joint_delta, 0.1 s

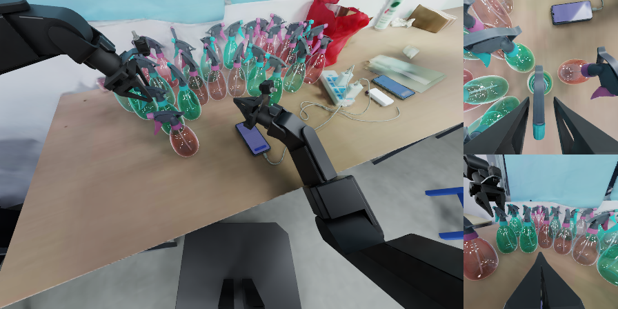R joints -20 9 19 -90 -25 33 17, 602 8 135, 60 80 3, 80 -60 0, 0. L joints 87 -55 -94 80 83 -49 -56, 589 270 173, 12 -40 -91, -96 -28 0, 40. Torso joints 100. Base. Camera 219 26 450, 50 0 -86, -1 -100 0

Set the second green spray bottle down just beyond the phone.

L539501497495545469453510
